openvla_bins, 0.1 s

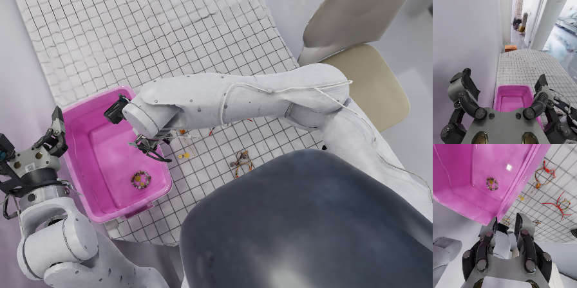R -163 -2 816, -19 28 94, 60 -73 34, 36. L -361 -43 570, -43 -86 28, 90 -42 8, 121. Camera 1043, 0 -18 -98

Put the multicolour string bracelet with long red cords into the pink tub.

144 118 139 130 132 128 93 128 128 128 128 128 128 255
